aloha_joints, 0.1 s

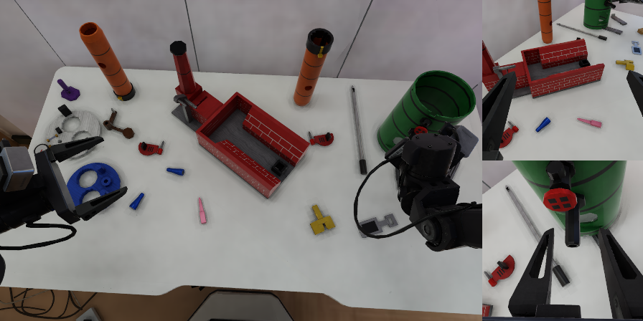R joints 10 117 -40 -39 -28 37, 434 -336 149, 77 -36 -53, -54 -81 -24, 40. L joints 10 96 -23 -55 -65 15, 320 230 276, 55 -82 -14, -83 -56 1, 98. Camera 146 11 729, 39 1 -92, 4 -100 0
[0.167, 1.677, -0.405, -0.967, -1.126, 0.256, 1.00, 0.175, 2.043, -0.698, -0.675, -0.494, 0.654, 0.41]

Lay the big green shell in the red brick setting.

[0.167, 1.677, -0.405, -0.967, -1.126, 0.256, 1.00, 0.167, 2.068, -0.714, -0.693, -0.491, 0.644, 0.41]
